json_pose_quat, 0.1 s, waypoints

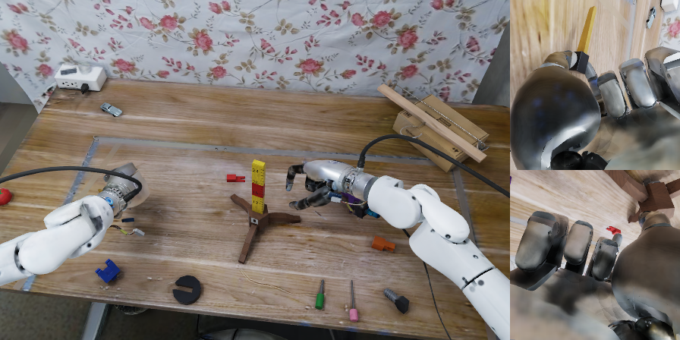R 545 -89 114, -10 72 -68, -99 -15 -1, 33, tips 30 -137 246, 30 -180 245, 29 -143 144, 51 -138 138, 63 -148 117. L 541 319 61, 30 59 -75, 91 -40 5, 13, tips -39 158 226, -39 181 227, -14 157 133, 6 159 130, 23 168 117. Camera 36 -36 891, 60 4 -80, 6 -100 0
{"right": {"position": [0.545, -0.089, 0.114], "rotation": [0.263, -0.697, 0.597, 0.299], "gripper": 0.033, "thumb": [0.030, -0.137, 0.246], "index": [0.030, -0.180, 0.245], "middle": [0.029, -0.143, 0.144], "ring": [0.051, -0.138, 0.138], "little": [0.063, -0.148, 0.117]}, "left": {"position": [0.541, 0.319, 0.061], "rotation": [0.173, -0.779, -0.519, -0.306], "gripper": 0.013, "thumb": [-0.039, 0.158, 0.226], "index": [-0.039, 0.181, 0.227], "middle": [-0.014, 0.157, 0.133], "ring": [0.006, 0.159, 0.130], "little": [0.023, 0.168, 0.117]}}

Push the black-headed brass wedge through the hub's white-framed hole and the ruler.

{"right": {"position": [0.550, -0.073, 0.103], "rotation": [0.241, -0.717, 0.583, 0.296], "gripper": 0.035}, "left": {"position": [0.524, 0.293, 0.058], "rotation": [0.150, -0.815, -0.460, -0.319], "gripper": 0.000}}
